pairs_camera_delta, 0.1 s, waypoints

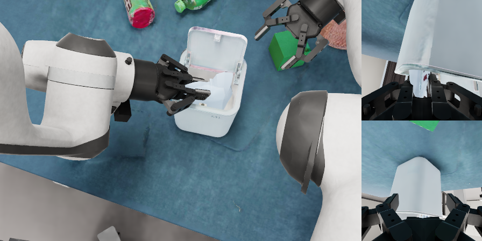R 197 -150 816, -66 63 41, 61 77 -20, 78. L 37 -63 757, 87 8 48, -18 -86 47, 18. Camera 860, 0 -36 -93

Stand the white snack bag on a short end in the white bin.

R: position x=-13 y=+7 z=+22 rotation rx=-4.6 ry=-1.6 rz=+2.0 grip=+1 | L: position x=+0 y=-6 z=+5 rotation rx=+1.4 ry=+0.7 rz=-0.4 grip=+2
